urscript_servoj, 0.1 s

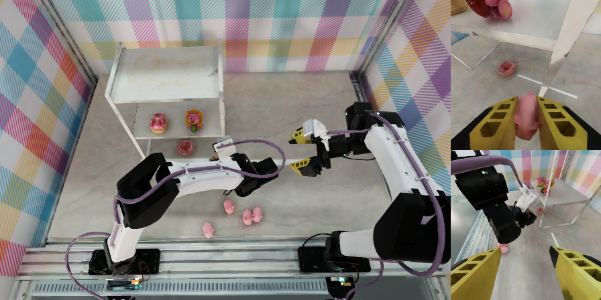R joints -5 80 64 -75 -64 -89, 242 -179 224, 9 89 -44, 99 -11 -3, 72. L joints -64 119 84 -55 -59 -87, 297 26 100, 76 38 -53, 42 -91 -5, 23. Camera -107 1 854, 50 1 -87, -1 -100 -1
servoj([-0.0920, 1.3942, 1.1239, -1.3028, -1.1141, -1.5555]) # right
rq_move(58) # right
servoj([-1.1160, 2.0686, 1.4614, -0.9581, -1.0259, -1.5138]) # left
rq_move(193) # left

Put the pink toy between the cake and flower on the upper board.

servoj([-0.0399, 1.2744, 0.8907, -1.1127, -1.0853, -1.5488]) # right
rq_move(56) # right
servoj([-1.0958, 1.7175, 1.2791, -0.8142, -0.9218, -1.0989]) # left
rq_move(199) # left
